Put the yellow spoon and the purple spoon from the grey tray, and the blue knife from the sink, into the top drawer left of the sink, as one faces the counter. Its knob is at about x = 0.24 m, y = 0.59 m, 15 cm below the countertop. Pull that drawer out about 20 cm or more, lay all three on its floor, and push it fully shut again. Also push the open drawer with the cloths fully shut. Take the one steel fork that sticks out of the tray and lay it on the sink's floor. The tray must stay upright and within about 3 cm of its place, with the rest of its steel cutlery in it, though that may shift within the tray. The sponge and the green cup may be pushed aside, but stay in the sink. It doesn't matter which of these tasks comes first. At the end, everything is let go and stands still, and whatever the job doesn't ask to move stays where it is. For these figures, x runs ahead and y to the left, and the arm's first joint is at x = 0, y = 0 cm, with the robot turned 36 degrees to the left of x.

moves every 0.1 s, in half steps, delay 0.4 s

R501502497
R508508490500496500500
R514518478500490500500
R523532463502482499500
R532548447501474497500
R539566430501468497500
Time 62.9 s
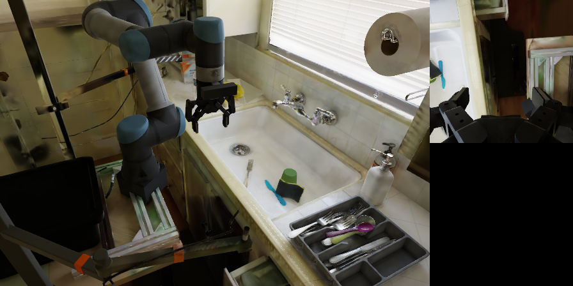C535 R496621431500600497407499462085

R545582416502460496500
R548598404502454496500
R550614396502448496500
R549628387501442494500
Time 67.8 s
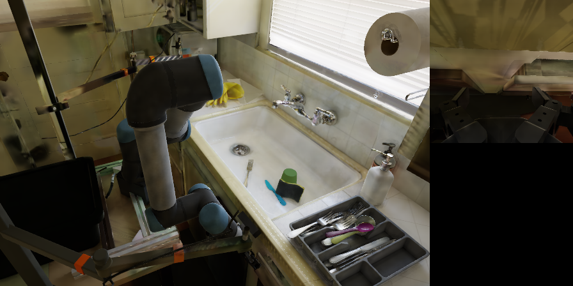C535 R532728395546587516547491412085

hold
hold
hold
R502500499502500499500
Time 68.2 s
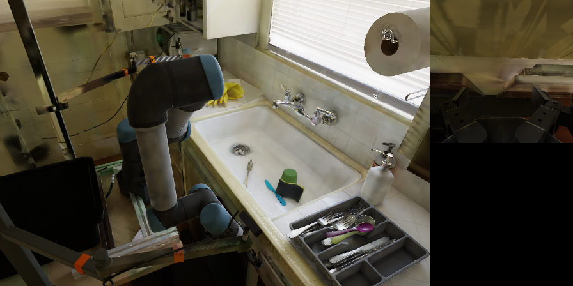C535 R533728396546587516547491412085

R503500501
R506500501504500495500
R506500501504500495500
R507500503505500494500
R504500502504500495500
R504500502504500495500
R504502502504500495500
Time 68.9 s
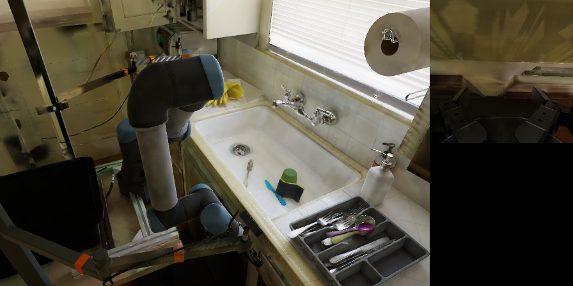C535 R534728396547587517547492412085

R505502504504500495500
R505502504504500495500
R505502504505500494500
R505502504504500495500
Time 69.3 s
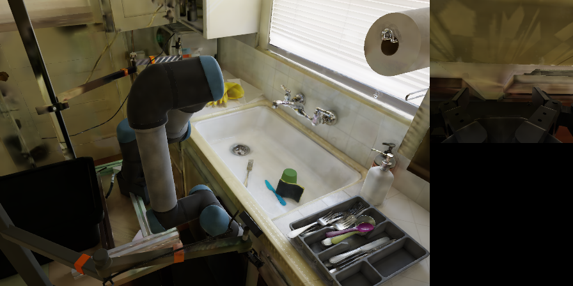C535 R534727396549585519547492412085

R504502502
hold
hold
hold
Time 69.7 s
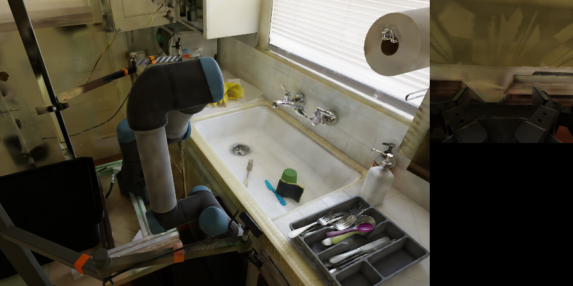C535 R535728397551584520547492412085

hold
R501488497
R500454483498504501500
R498404462498510504500
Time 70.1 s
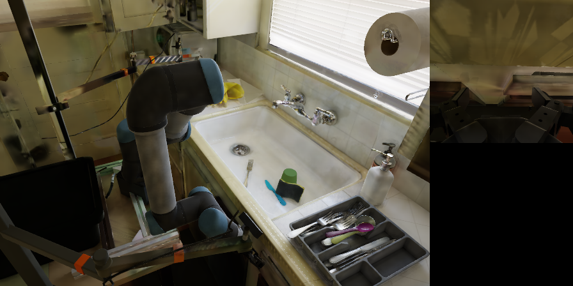C535 R535728397551583521547493412085

R494344446493516507500
R483292436491522508500
R472256442488528511500
R472302456491522508500
R464298472490524510500
R457306486491524508500
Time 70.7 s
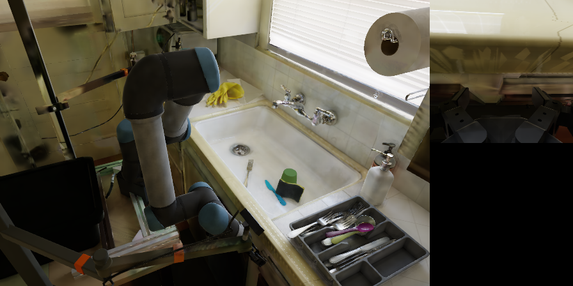C535 R535715392551584518543493410085

R454316497491522508500
R460350501492520506500
R469396504493514505500
R479438505497508502500
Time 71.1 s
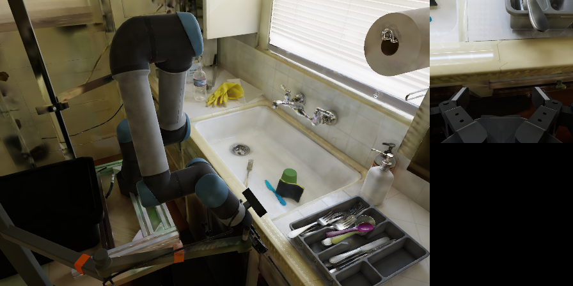C535 R532690387549587509535490407085

R487468502
R491486501
R493494500
R494498499
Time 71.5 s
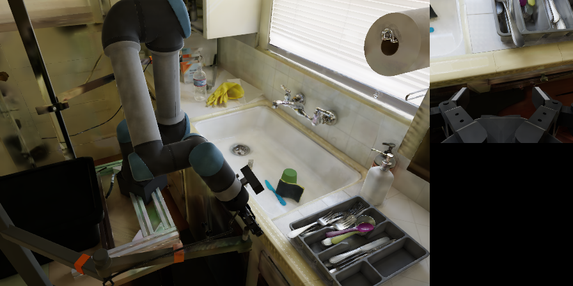C535 R528673387547588503528488405085

R496498498
hold
hold
hold
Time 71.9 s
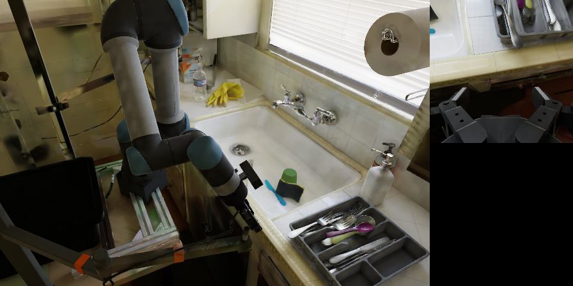C535 R528671387547588503528488405085

hold
hold
R512504499499498503500
R539508493501494512500
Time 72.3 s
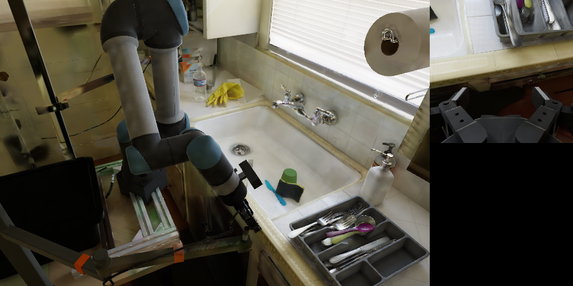C535 R527671387547588502527488405085

R581514491503488522500
R631522490504480534500
R674530500502472545500
R707538516498468550500
R718542535494466552500
R704540550491468547500
R664534548492474537500
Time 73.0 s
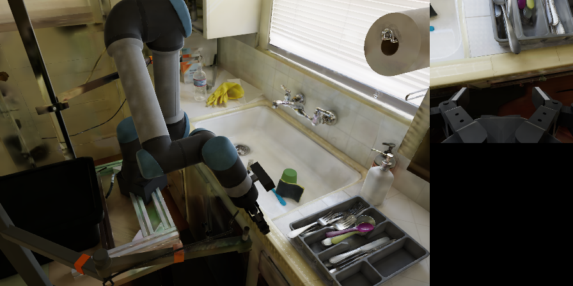C535 R537672386538592506534492406085

R612524540494482523500
R567516527496490515500
R537512516498494508500
R518508509
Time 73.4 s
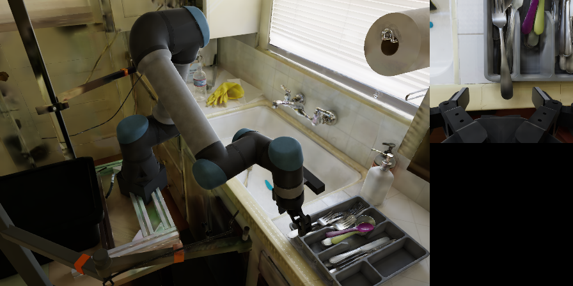C535 R562676389517598507547498412085

R511506505
R507506503
R504504502
hold
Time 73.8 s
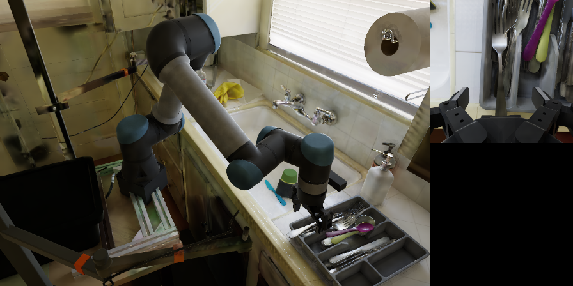C535 R570678392511599506551500414085

hold
hold
hold
hold
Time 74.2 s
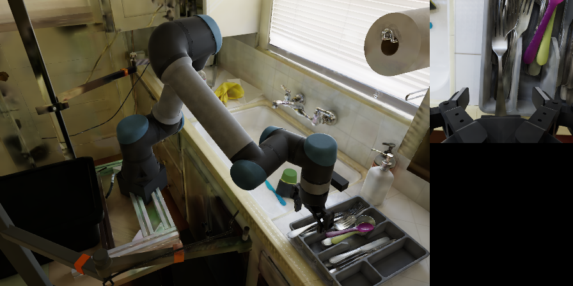C535 R570679393510599506551500414085

R499504498499500498460
R500508500499500498460
R500512500500500500460
R501514502
R501516502500500500460
R501516502500500500460
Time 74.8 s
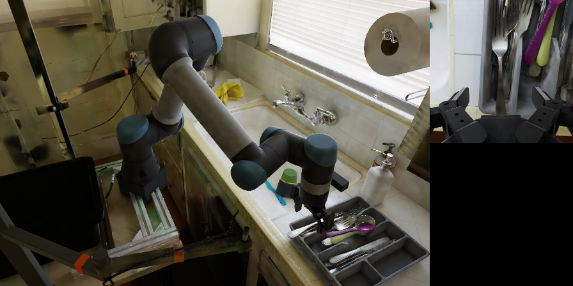C535 R571679393510599506551500414085

R501514502500500500473
R499514503500500500473
R499512503500500500485
R499512503
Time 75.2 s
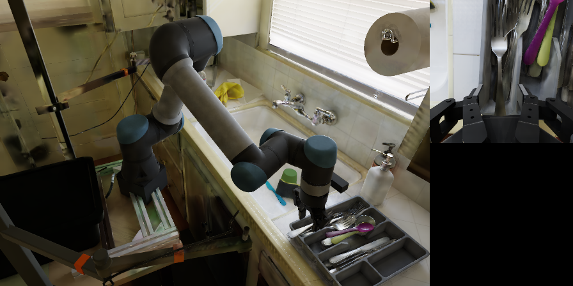C535 R571680393510599506551500414045

R501512504
R501512504
R501512504
R499512503
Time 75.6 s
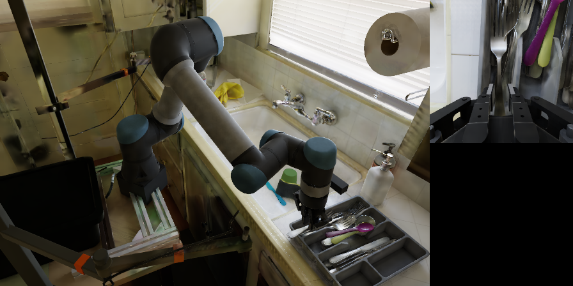C535 R571681393510599506551500414018

R499512503
R499512503
R499510503
R499510503
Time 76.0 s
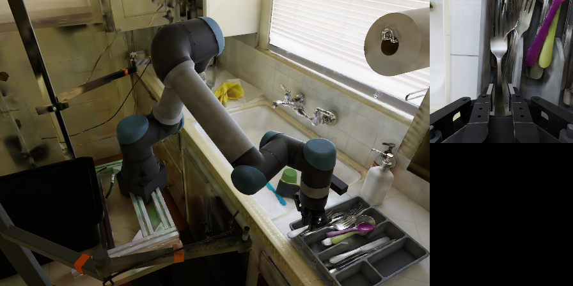C535 R571683393511599506551500414018

R499510503
R499510503
R499508503
R499506503
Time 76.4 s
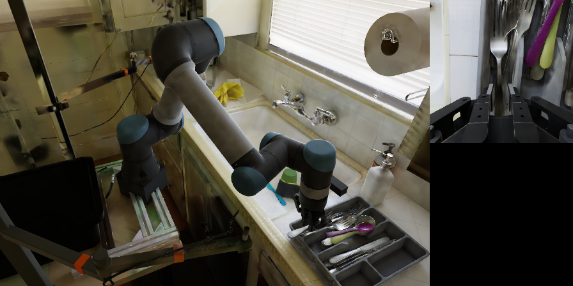C535 R571683393511599506551500414018

R499504503
R499504503
R499502503
R498502501
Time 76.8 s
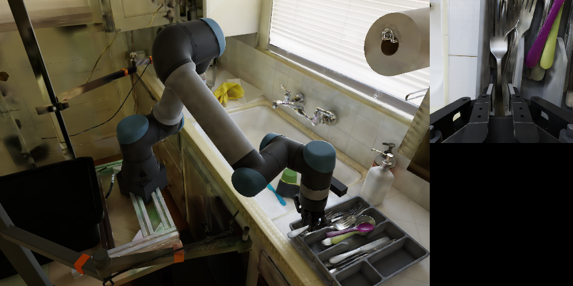C535 R571684393511599506551500414018

R498502501500500500482
R498500501500500500482
R500500500500500500482
hold
R500498500500500500490
R500498500500500500490
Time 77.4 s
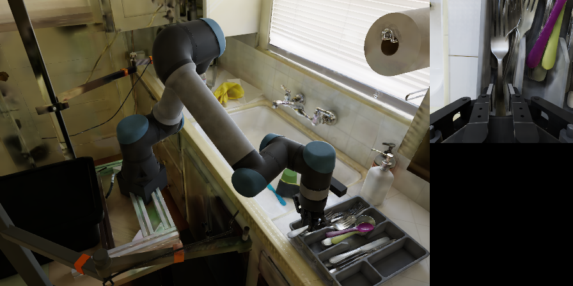C535 R571685393510599506551500414018

R474460494500500500490
R423392490
R396360489
R406374489
R431410494
R459446497
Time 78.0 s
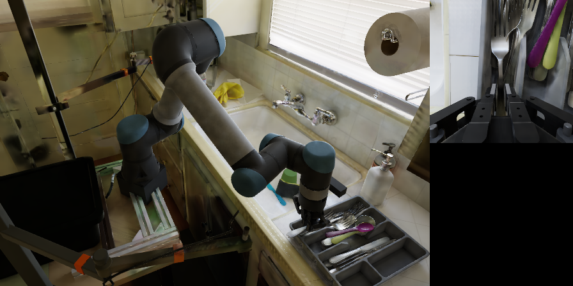C535 R570683393510599506551500414010

R479470497
R490482500
R494488499
R497492499
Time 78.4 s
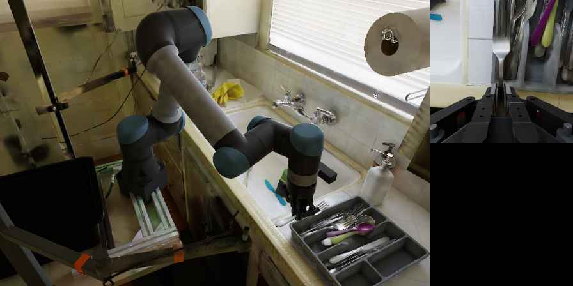C535 R559669392510599506551500414010

R499496498
hold
hold
hold
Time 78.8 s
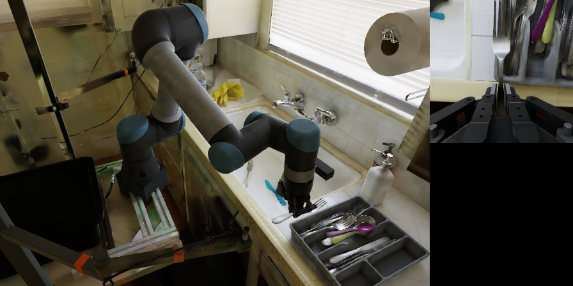C535 R558667392510599506551500414010

hold
R513514533502494499490
R531546617503484501490
R544588731504470499490
R538584716503472501490
R528612800506462501490
R514586733503470501490
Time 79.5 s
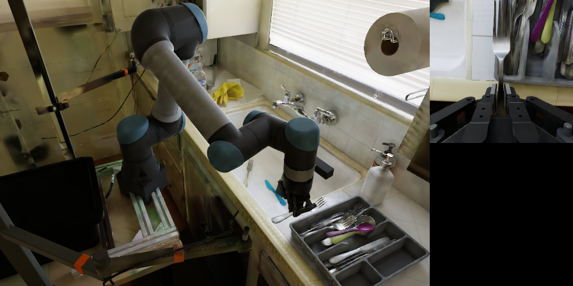C535 R558668394511599506552500415010

R490602787504462502490
R483578720503472501490
R464584742504468502490
R457572711504472502490
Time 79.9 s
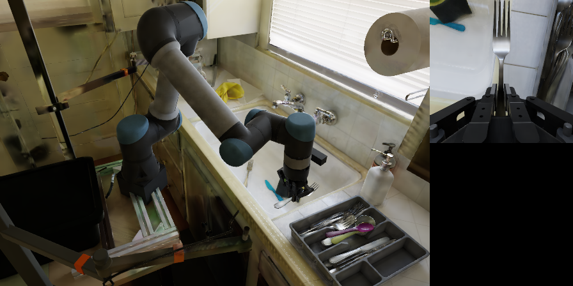C535 R563679424510599509563501422010

R465554657503480501490
R473536603503486501490
R483522557501492502490
R491512530
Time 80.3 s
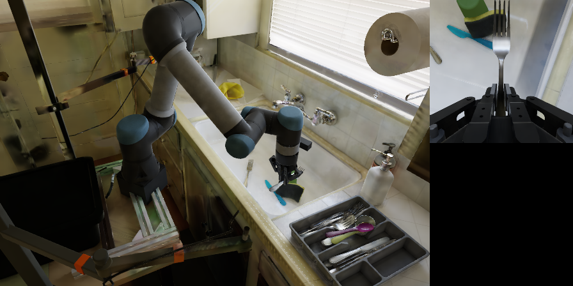C535 R561688452508599511573502431010

R496508515
R498506508
R498504504
R498504501
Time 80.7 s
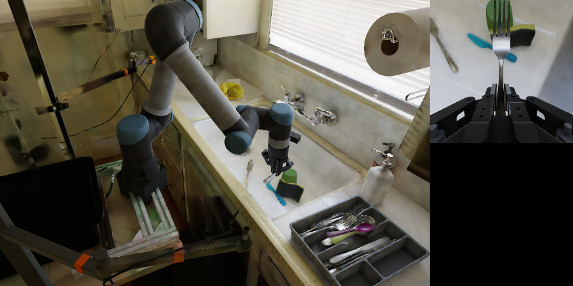C535 R558692464507599513576503436010

hold
hold
hold
hold
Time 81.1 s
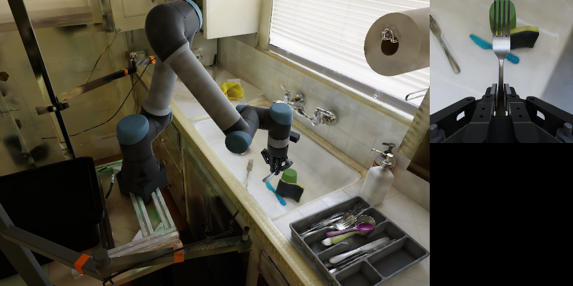C535 R558692465507599513577503436010

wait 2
R509516523499498498490
R523562586501488497490
R533626676499474496490
R529618667499474496490
R519666737499464496490
R508630686499472496490
R485664733499466496490
R482624679499474496490
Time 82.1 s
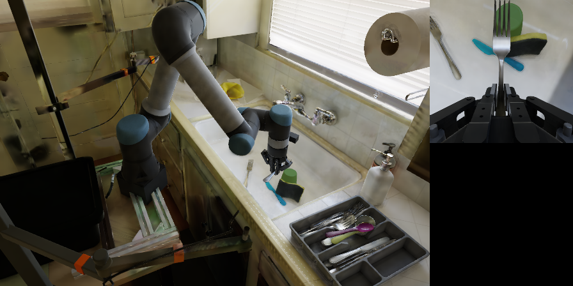C535 R561702477506599513581503441010

R461640701499472496490
R454622674501474497490
R464592631501480497490
R474560586501488497490
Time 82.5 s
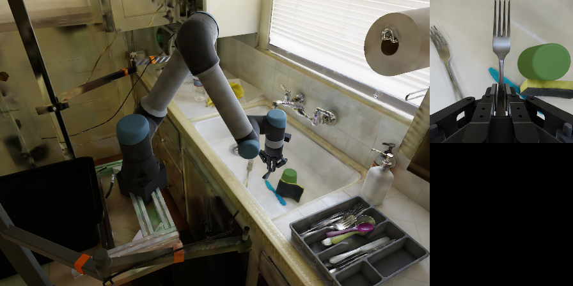C535 R561720502506599514588501452010

R487532548501492497490
R495514525
R499506513
R502502506
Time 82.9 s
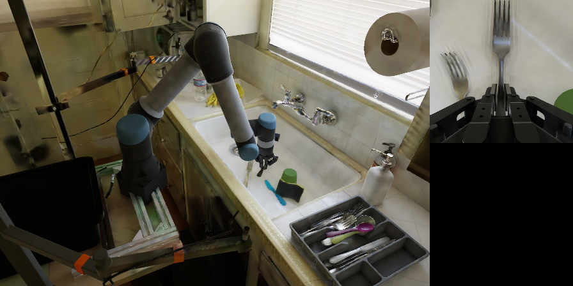C535 R556733521506599514592501460010

R502500503
hold
hold
R503498501500500500540
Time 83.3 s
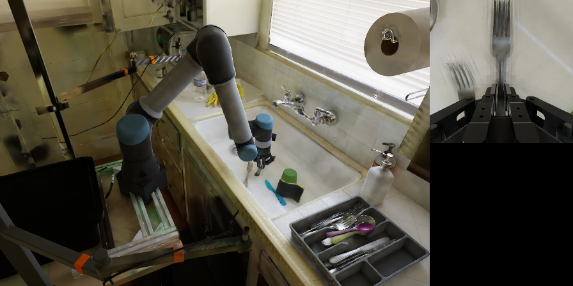C535 R555735524506599514592500462010

R500498500501500502540
R500498500501500502540
R499500498501502502540
R499500498500502500534
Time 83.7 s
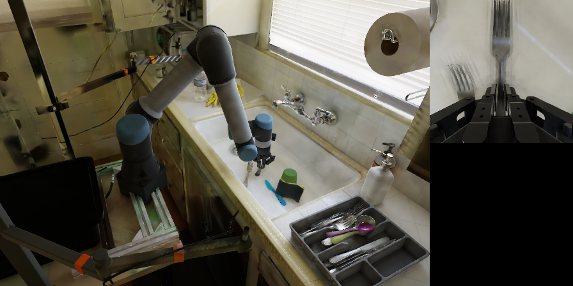C535 R555735524506599514593500462010

R501498497500502500521
R502498499500500500507
R502498499500500500505
R500498500
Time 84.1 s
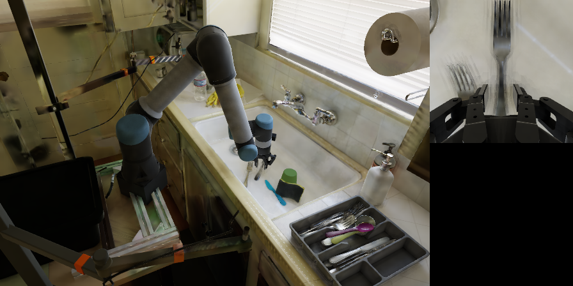C535 R555735524506599515593500462048

hold
hold
R491488508503502501500
R460462534510506508500
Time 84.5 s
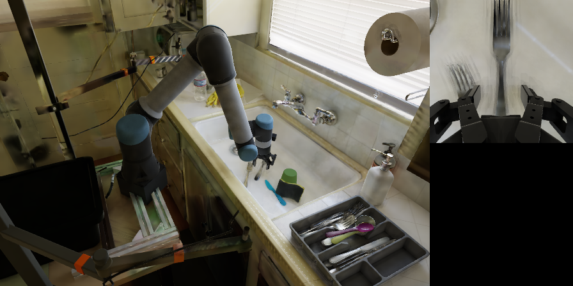C535 R555735524506599515592501462055

R413422571524514517500
R354376612538522530500
R292332647549530544500
R320358623541526539500
R279336634545530549500
R331380596533522538500
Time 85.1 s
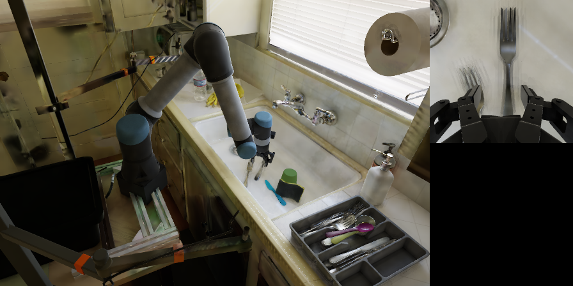C535 R549729529502598521591506459055

R290356607537528547500
R338392579528522537500
R295370589533528548500
R266360590535530558500
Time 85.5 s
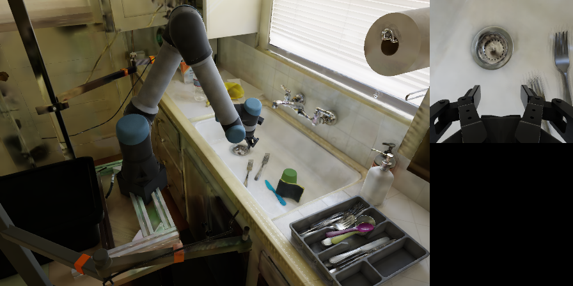C535 R526710545489591539582531452055

R307388571528524549500
R299388567528526551500
R319402554524522549500
R350420542518518541500
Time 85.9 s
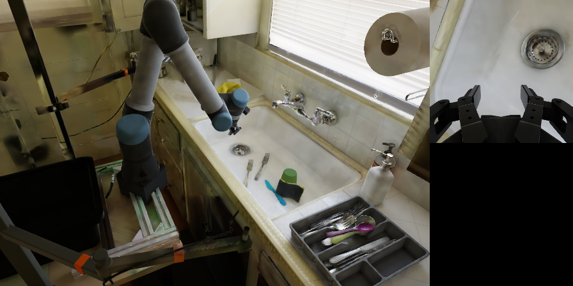C535 R503695556478582553569551449055

R391444528513512530500
R432468517508508519500
R462484509504504509500
R481494504502502506500
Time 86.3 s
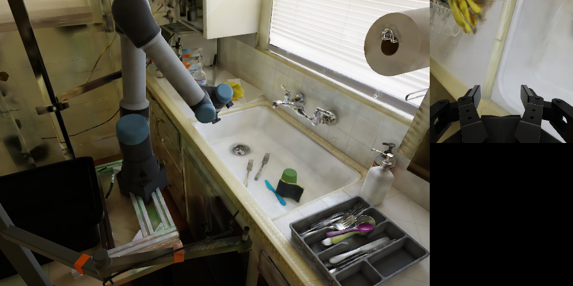C535 R480681564469570564551570450055

R489498502
R494500502
R496500501
hold
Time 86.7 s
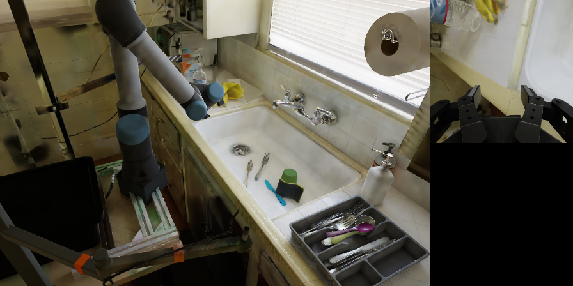C535 R473677566466565568544575451055

hold
hold
R491500504501502504500
R470496516502504518500
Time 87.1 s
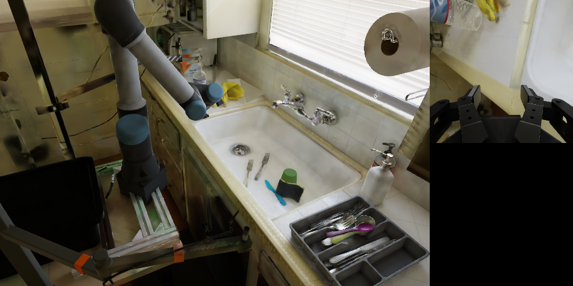C535 R472677566465565568543575451055

R432490532505508540500
R393480549505514567500
R355468565503520597500
R326454575498526625500
R311442578489532648500
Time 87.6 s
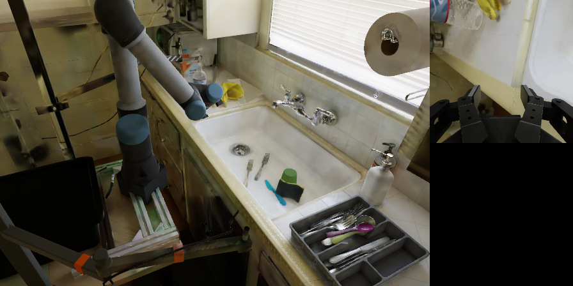C535 R470677567463563569540577451055

R310436576479538667500
R321436574464542682500
R340446568451546691500
R362468560436548694500
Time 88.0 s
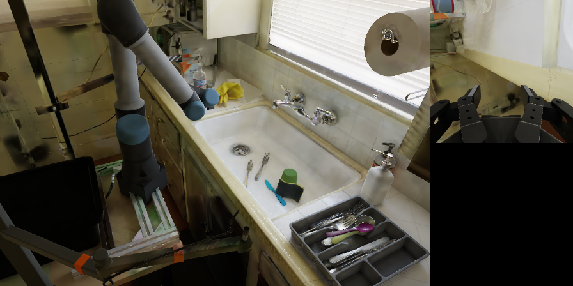C535 R451672575447542573500587450055

R384496550425548692500
R404528537417548683500
R419558524410548670500
R431582509409546654500
